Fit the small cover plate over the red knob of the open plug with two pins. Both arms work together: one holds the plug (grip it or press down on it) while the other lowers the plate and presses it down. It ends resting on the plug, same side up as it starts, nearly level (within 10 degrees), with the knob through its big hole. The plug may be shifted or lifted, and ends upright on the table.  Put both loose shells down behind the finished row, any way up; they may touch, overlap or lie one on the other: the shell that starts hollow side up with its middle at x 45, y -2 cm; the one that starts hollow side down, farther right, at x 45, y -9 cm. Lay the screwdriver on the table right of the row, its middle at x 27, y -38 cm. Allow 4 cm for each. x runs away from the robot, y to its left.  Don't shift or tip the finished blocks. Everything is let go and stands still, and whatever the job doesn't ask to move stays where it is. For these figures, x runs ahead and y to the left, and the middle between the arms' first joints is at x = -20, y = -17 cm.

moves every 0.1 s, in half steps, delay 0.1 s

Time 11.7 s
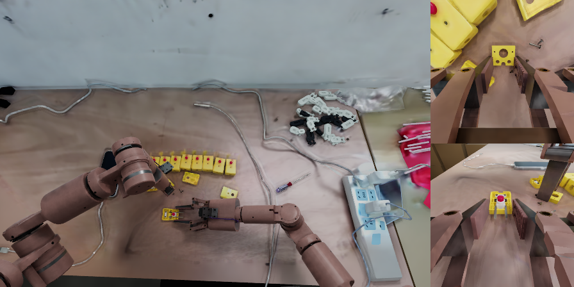C566 R460697275408538506506500600032e568645217 L450699297500600500571500430029e400628258

L498476498
L498450498
L503444482500520498490
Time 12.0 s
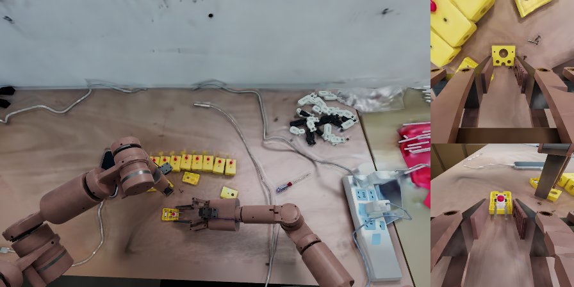C566 R460697275407538506506500600032e568645217 L449696296499600500571500429029e400627259

L508448461500542498490
L513468443500562500490
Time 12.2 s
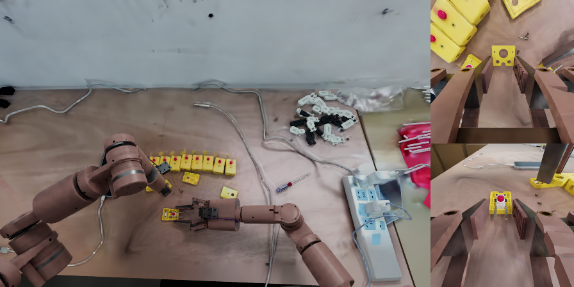C566 R460697275407538506506500600032e568645217 L450690294500600500563500422029e399626260

L516486433502576500490
L514494433500574500490
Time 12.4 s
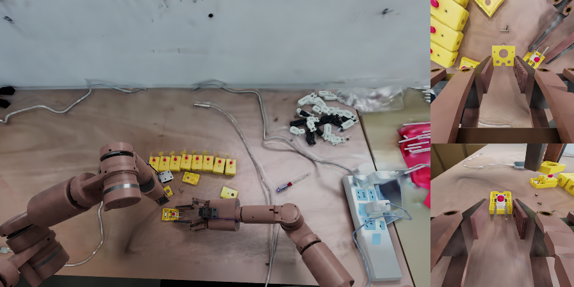C566 R460697275407538506506500600032e568645217 L452686288500600500541500409029e398626260

L512494435500568500490
L509506455500546500490
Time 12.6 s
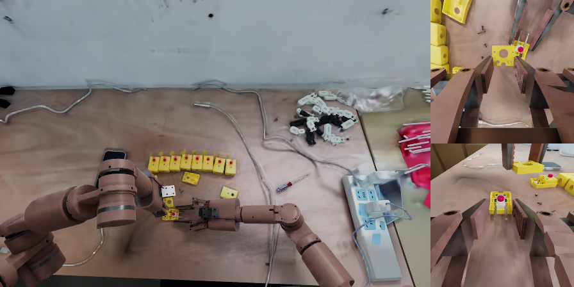C566 R460697275407538506506500600032e568645217 L453686280500600500515500401029e397626260

L504520474500526500490
L501526488500512500490
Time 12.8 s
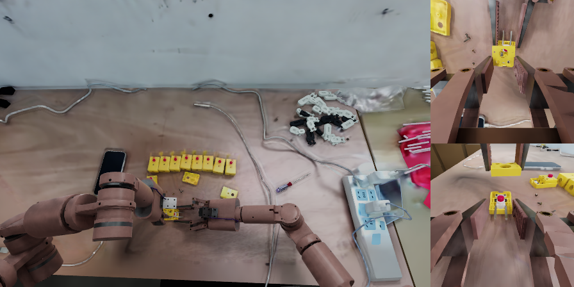C566 R460697275407538506506500600032e568645217 L454687276500600500500500400029e397627259

L500530496
L500518500e505518488
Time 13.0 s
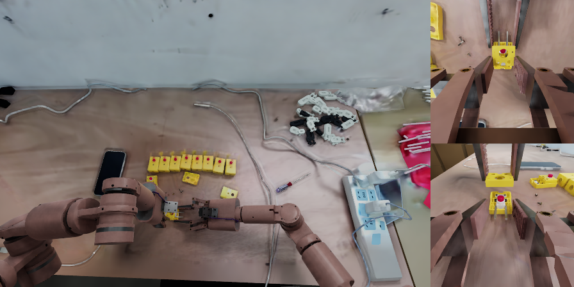C566 R460697275407538506506500600032e568645217 L454690275501600500496500400029e396628259

L498506500e507512490
hold
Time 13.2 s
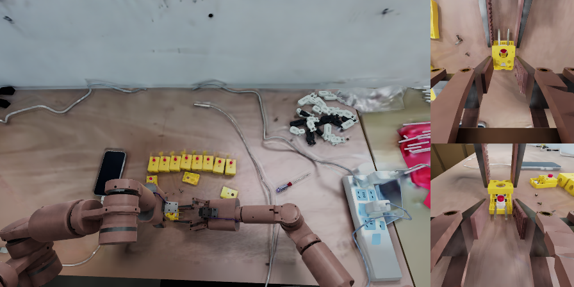C566 R460697275407538506506500600032e568645217 L454691275500600500496500400029e396630258

hold
hold
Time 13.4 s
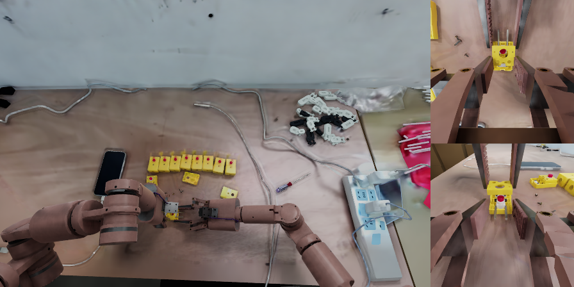C566 R460697275407538506506500600032e568645217 L454692275500600500496500400029e397630257

hold
L502504500
L504510502
L502506502
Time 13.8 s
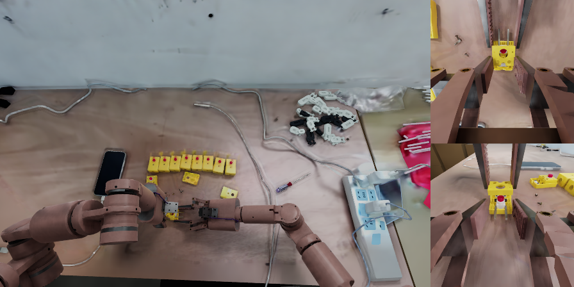C566 R460697275407538506506500600032e568645217 L454692276500600500497500400029e397630257

hold
hold
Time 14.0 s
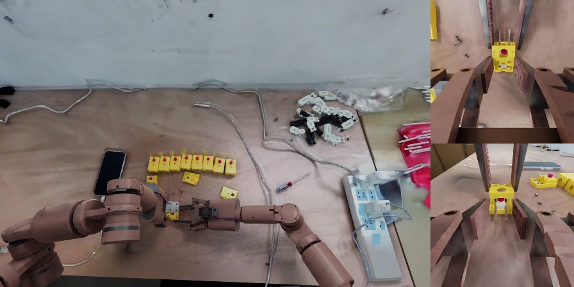C566 R460697275407538506506500600032e568645217 L454693276500600500497500400029e397631257

hold
L500500498
L502502498
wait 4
L500502498
L500504500
L500504500
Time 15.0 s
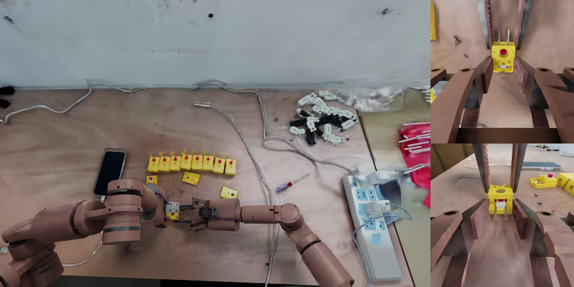C566 R460697275407538506506500600032e568645217 L454693275500600500496500400029e397631257

L500504500
L500504500
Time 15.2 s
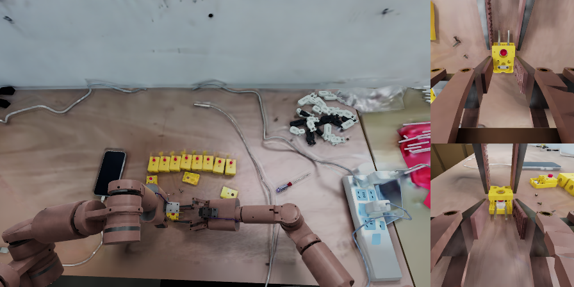C566 R460697275407538506506500600032e568645217 L454693275500600500497500400029e397631257

L500504500e507512490
L500504500e507514490
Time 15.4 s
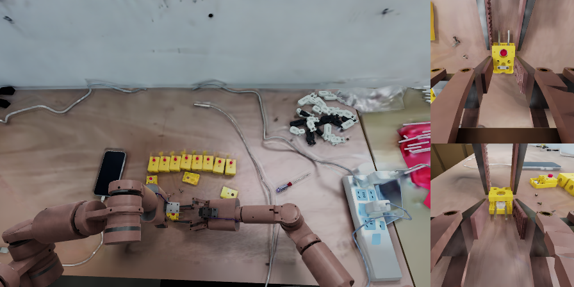C566 R460697275407538506506500600032e568645217 L454694276500600500496500400029e397631256

L502506498
L500506498
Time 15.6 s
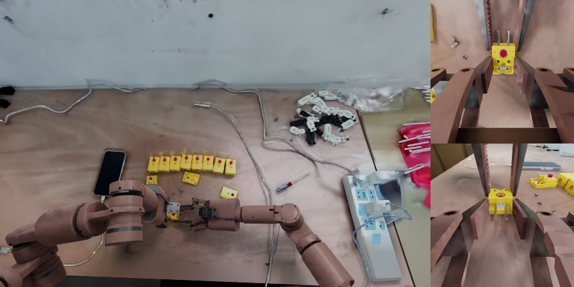C566 R460697275407538506506500600032e568645217 L455694275500600500496500400029e398633255

L500504498
L500504500
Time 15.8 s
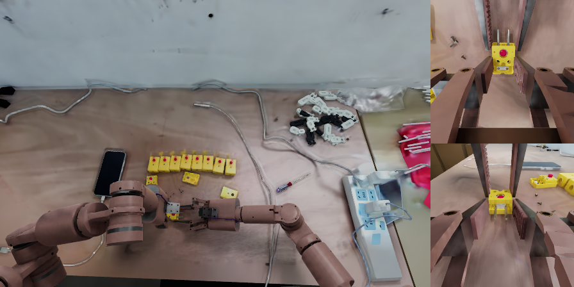C566 R460697275407538506506500600032e568645217 L454695275500600500496500400029e398633255

L500504500
L498506500
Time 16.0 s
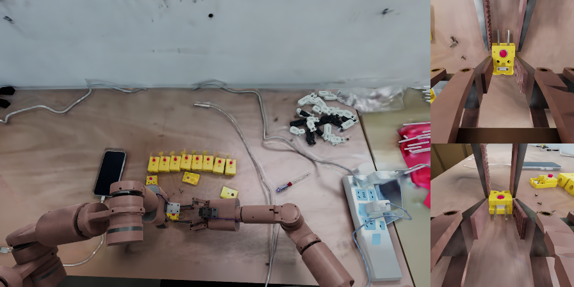C566 R460697275407538506506500600032e568645217 L455695275500600500497500400029e398633255

L500506500
L500504500
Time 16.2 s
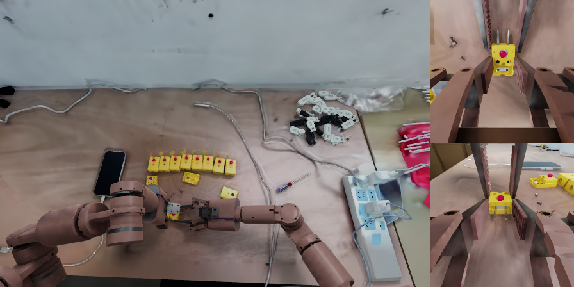C566 R460697275407537506506500600032e568645217 L455696275500600500497500400029e397633255

L500504500e507510492
Le507510490
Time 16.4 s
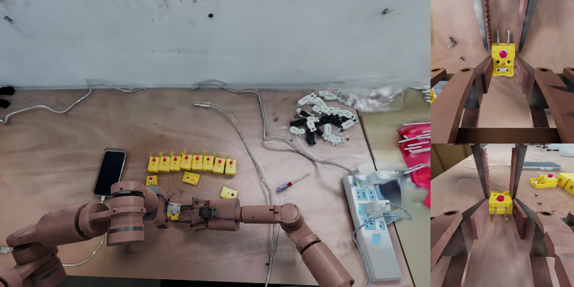C566 R460697275407537506506500600032e568645217 L455696275500600500496500400029e398634254

L502504498
hold
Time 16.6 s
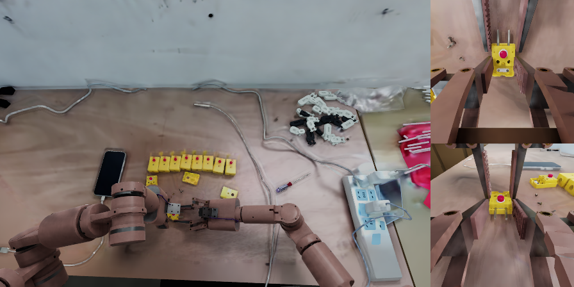C566 R460697275407537506506500600032e568645217 L455696275500600500496500400029e398635254

L500504500
L500504500
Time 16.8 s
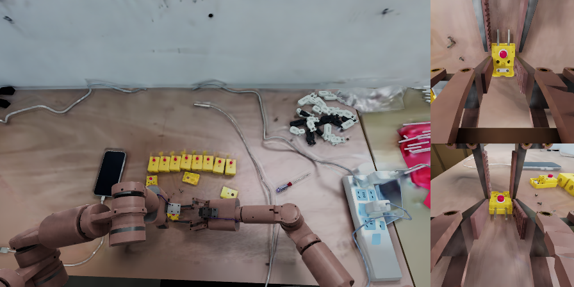C566 R460697275407538506506500600032e568645217 L455697275500600500496500400029e398635253

L500500500
hold
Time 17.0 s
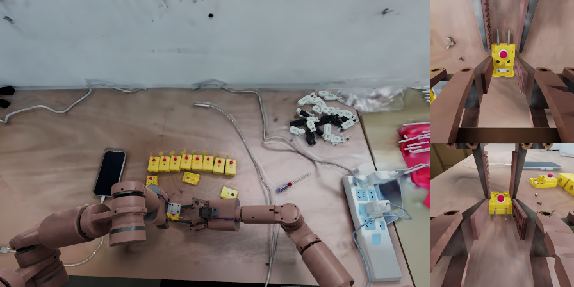C566 R460697275407538506506500600032e568645217 L455697275500600500496500400029e398635253

L500500500
L500500500
R500500498500500500514 L500498500500500500514
R500500500500500500510 L500498500500500500510
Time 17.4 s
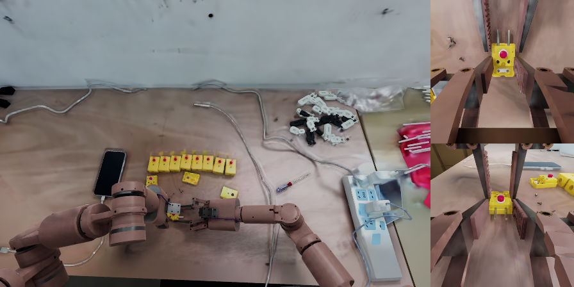C566 R460697275407538506506500600033e568645217 L455697275500600500496500400030e398635253

R500500500500500500507 L500500500500500500507
hold
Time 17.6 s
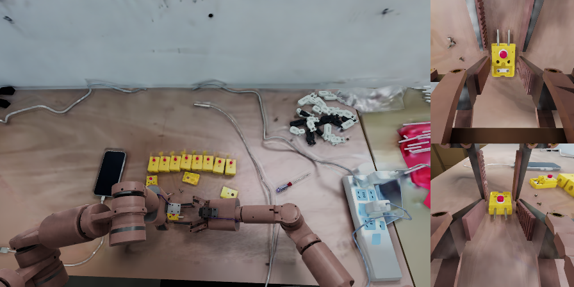C566 R460697275407537506506499600042e568645217 L455697275500600500496500400038e398635253

R516480499 L498478500
R534462498 L500456500
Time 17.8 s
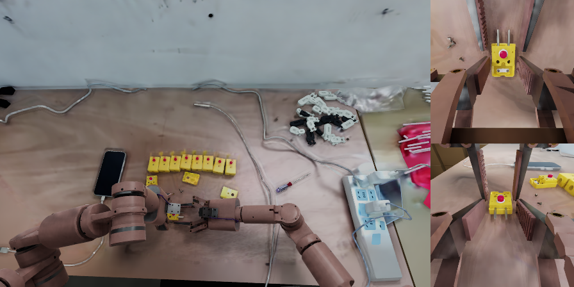C566 R461695275407537506506500600042e569646216 L454696275500600500496500400038e398634254

R570450496502502496505 L509446511506486494500
R596438492500504492505 L513444519509474487500
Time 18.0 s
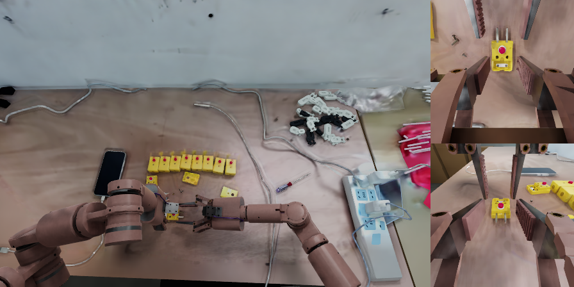C566 R465690275407537506507500600042e574649214 L454691275500600501498501400038e399633254

R620454489499510488506 L520468533515456481510
R634472488499516484500 L527490544518440475510
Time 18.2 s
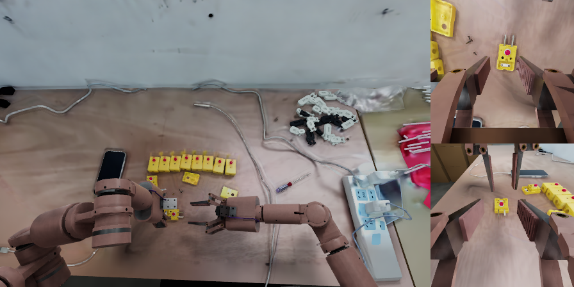C566 R476683274409540508509501600046e583653210 L456686278506600506512505401040e399634254

R639480483497518482500 L525500543518436473514
R639478485497518482500 L525500543518436473509
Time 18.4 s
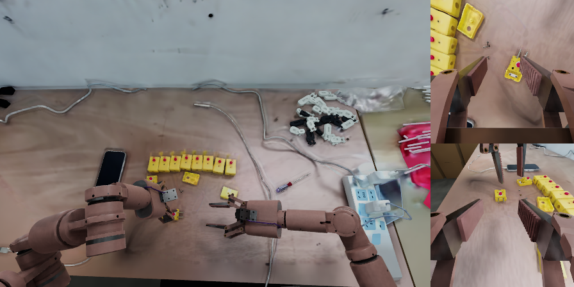C566 R490680272412546513515502599048e593657205 L459685284513598516536510407048e398637251

R637476486495516480505 L527500540520436473513
R637476486495516480505 L527500542520436473509
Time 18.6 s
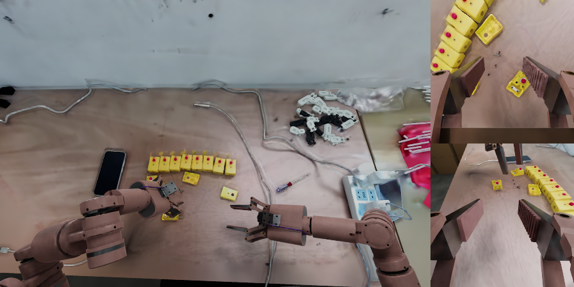C566 R505677270416552517522503598048e602658202 L462684289518594527559512420056e398642246

R637476488497518482505 L525500541518438473512
R637476486497518482500 L525500541518438473508
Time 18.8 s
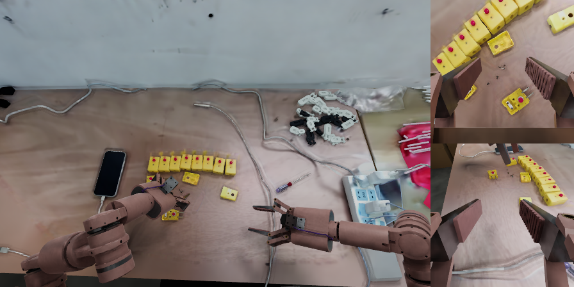C566 R520674269421558521529503596052e612657201 L465684294520590540578510438063e400646241

R637476486497516482500 L522502533517450477510
R639476485497516482500 L518504525513460483506
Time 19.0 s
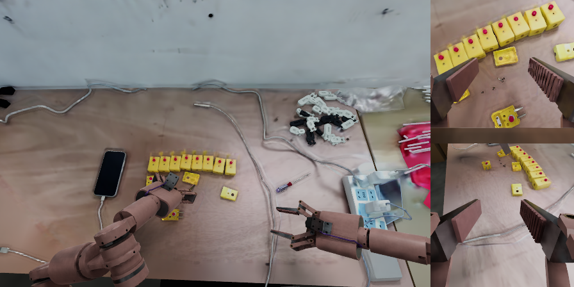C566 R534672267426563525535503594053e621656200 L467683299519584550591505458069e403649236

R637476486497518480505 L511512513505476490505
R635476486495518480505 L506520504502492496500
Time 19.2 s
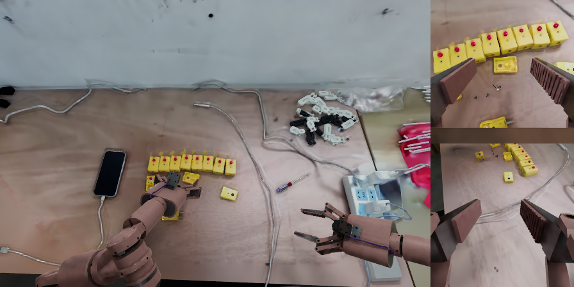C566 R549669266432568529541502591053e630653199 L469684301516581556595501470073e405651233

R620478489495514484505 L500514502
R600482492497512486500 Le509504485
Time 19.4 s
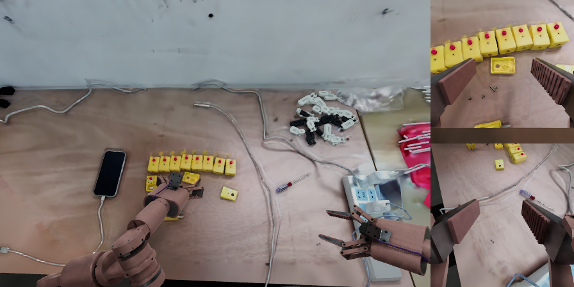C566 R563666264439573531547501588057e638649198 L469686301516581557596500472074e405651231

R570488494499508490500 Le511504487
R544494495500506494500
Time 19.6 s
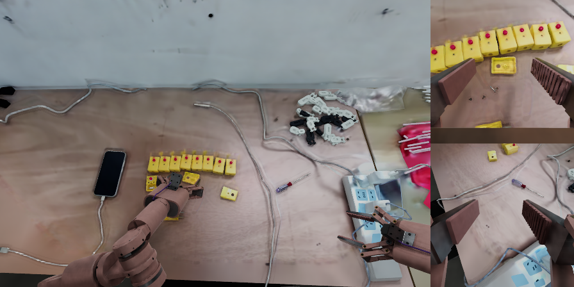C566 R572664263443575533550500586058e644646197 L469686302516581557596500472074e406652230

R520498497
R506500500
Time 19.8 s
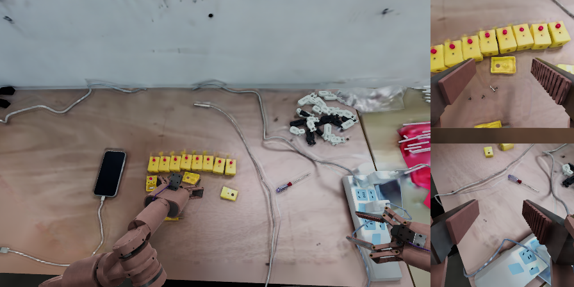C566 R576664263445576534552499586058e645645197 L469686302516581557596500472074e406652230

hold
hold
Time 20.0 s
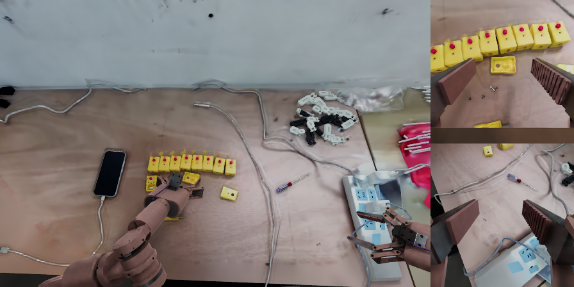C566 R576664263445576534552499585058e646645197 L469686302516581557596500472074e406652230

L502520508500498500491
L505540516500500500491
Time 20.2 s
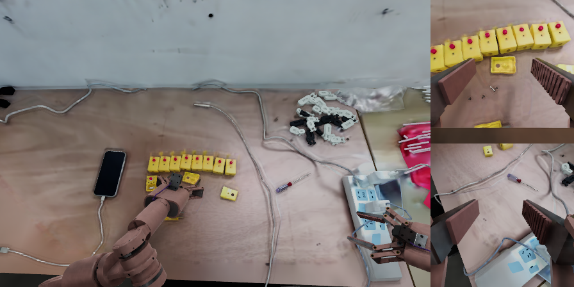C566 R576664263445576534552499585058e646645197 L470687302516581557596500472073e406652230

L503546512500500500492
L498544506
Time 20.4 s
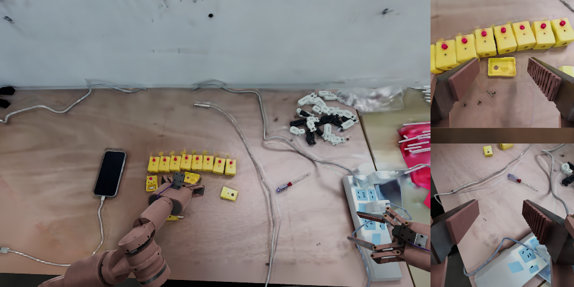C566 R576664263445577534552499585058e646645197 L471691303516581557596500472066e405652229

L498532500
L498522498
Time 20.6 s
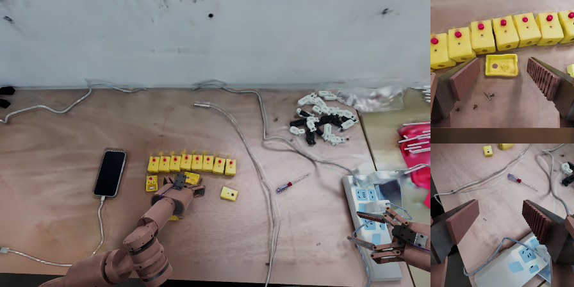C566 R576664263445577534552499585058e646645197 L471695304516581557596500472065e404653228

L500512500500500500474
L500504500500500500474
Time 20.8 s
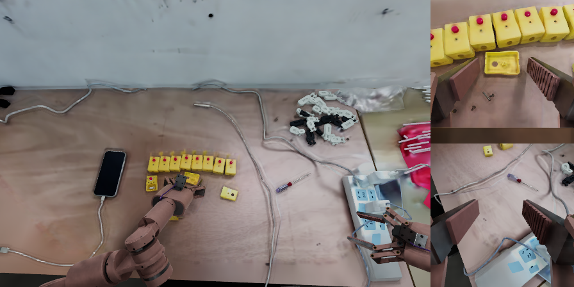C566 R576664263445577534552499585058e646645197 L470697304516581557596500472061e404653228

L500500500500500500484
L500500500500500500491
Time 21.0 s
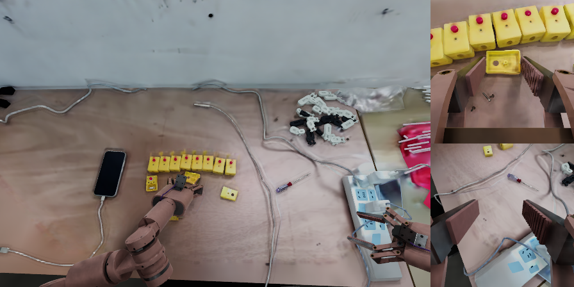C566 R576664263445577534552499585058e646645197 L470697304516581557596500472049e404654228

L500500500500500500491
L500500500500500500491
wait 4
L500478498
L498456496
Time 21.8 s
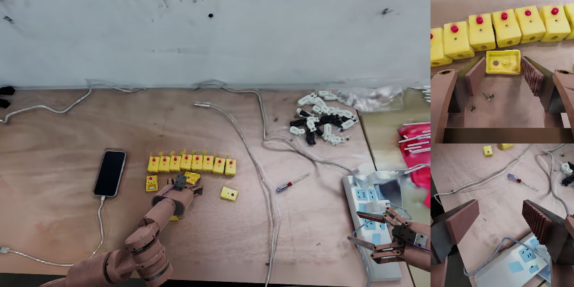C566 R576664263445577534552499585058e646645197 L470697304516581557596500473049e404653228

L499440514
L496432532
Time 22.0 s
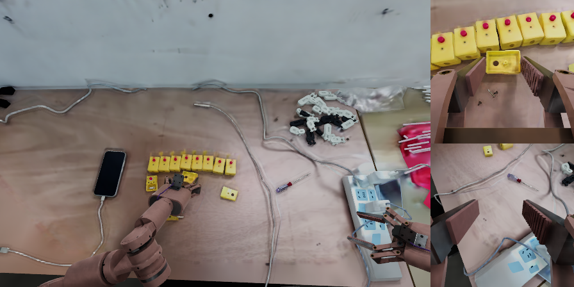C566 R576664263445577534552499585058e646645197 L469692304515581557596501473049e405652229

L493458575
L491488609
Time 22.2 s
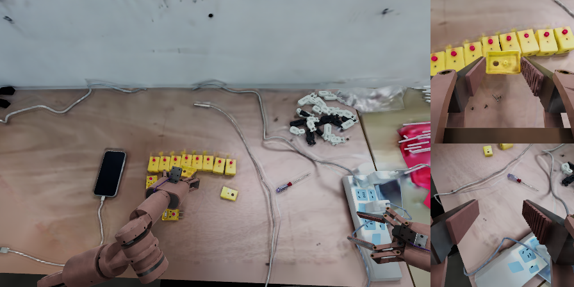C566 R576664263445577534552499585058e646645197 L469686309516581557596500473049e406650233

L483498621
L483498621
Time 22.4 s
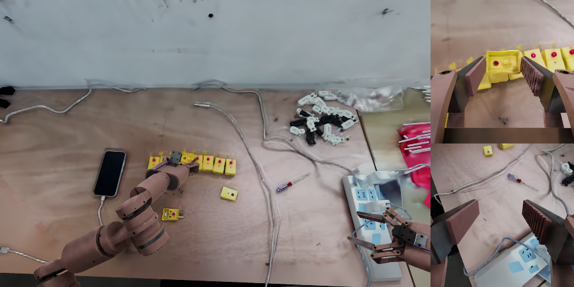C566 R576664263445577534552499585058e646645197 L468686320516581556596500472049e406645240

L485498617
L487498613
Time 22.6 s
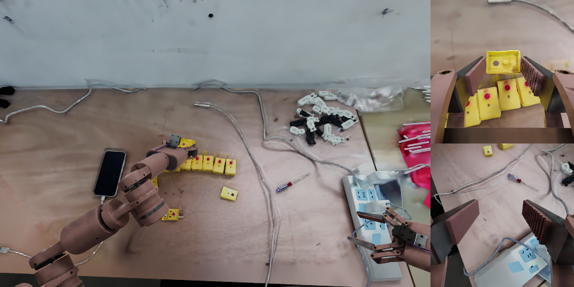C566 R576664263445577534552499585058e646645197 L467687333516581556596500472049e406640246

L491516577
L495534542
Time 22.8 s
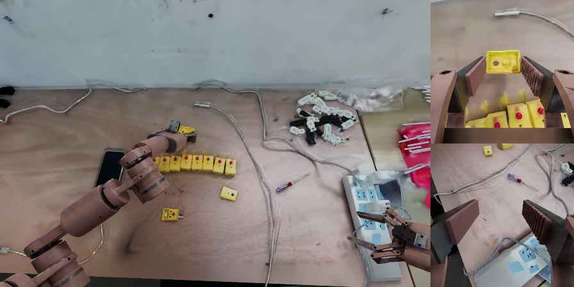C566 R576664263445577534552499585058e646645197 L465687344516581557596500473049e407635251

L497546514
L498544502
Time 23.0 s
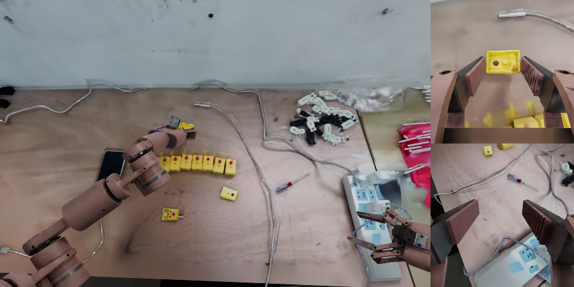C566 R576664263445577534552499585058e646645197 L465692347516581557596501473049e407633252

L498532500
L498522498
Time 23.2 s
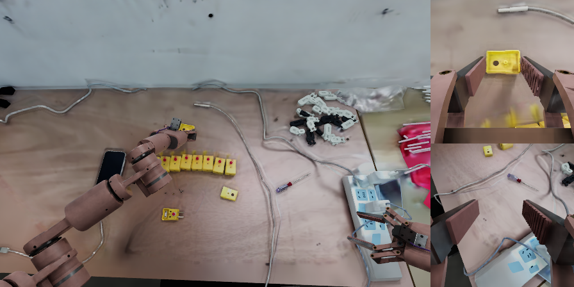C566 R576664263445577534552499585058e646645197 L465695347516581557596500473049e408633252

L500510500500500500514
L500502500500500500514
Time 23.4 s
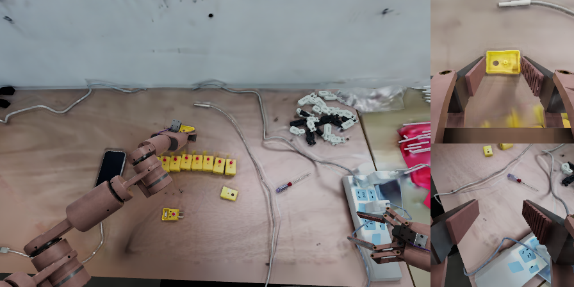C566 R576664263445577534552499585058e646645197 L465697347516581557596500473050e408634251

L500500500500500500511
hold
